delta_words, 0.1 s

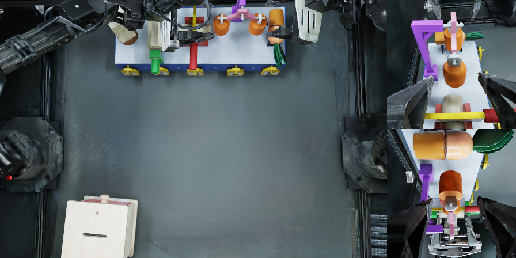R 129 674 293, -48 88 5, -5 4 -100, 59. L -6 692 301, 91 41 3, 3 2 -100, 60. Camera 868, -6 99 8, 100 6 0

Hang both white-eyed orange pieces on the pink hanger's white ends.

R right 1 up 2 away 5 cw 1 open 1 L left 11 near 1 tipaway 0 open 1
